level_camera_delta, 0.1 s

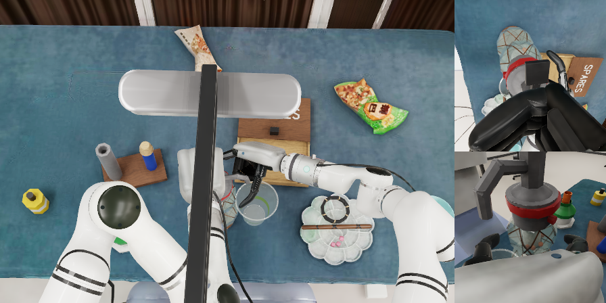R -1 1060 397, -67 42 -61, -67 1 74, 97, tips -2 75 139, -10 161 145, -18 70 92, -34 75 80, -51 77 69. L -21 946 374, 26 94 23, -7 -22 97, 37, tips -1 95 122, 17 128 147, 20 69 88, 37 74 78, 53 77 69. Camera 1209, 0 91 42, 100 0 0

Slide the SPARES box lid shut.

R513492511501500500507t500501500i500499500 L483481497499497500507t500500499i500499500
